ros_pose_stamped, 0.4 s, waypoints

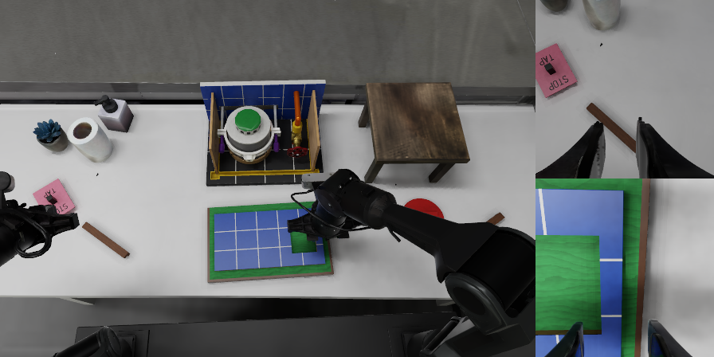R 230 -118 65, -2 -1 -100, 5 -100 1, 34. L 210 358 283, 59 8 -80, 12 -99 -1, 20. Camera 3 5 849, 42 -1 -91, -2 -100 0
right_pose: {position: {x: 0.2296, y: -0.1181, z: 0.0651}, orientation: {x: 1.000, y: 0.023, z: -0.009, w: 0.004}}
right_gripper: {position: 0.0342}
left_pose: {position: {x: 0.2100, y: 0.3584, z: 0.2827}, orientation: {x: -0.948, y: -0.056, z: -0.313, w: 0.024}}
left_gripper: {position: 0.0200}

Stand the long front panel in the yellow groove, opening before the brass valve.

right_pose: {position: {x: 0.2336, y: -0.1163, z: 0.0358}, orientation: {x: 1.000, y: 0.019, z: 0.003, w: -0.005}}
right_gripper: {position: 0.0351}
left_pose: {position: {x: 0.2099, y: 0.3584, z: 0.2829}, orientation: {x: -0.948, y: -0.057, z: -0.313, w: 0.024}}
left_gripper: {position: 0.0205}
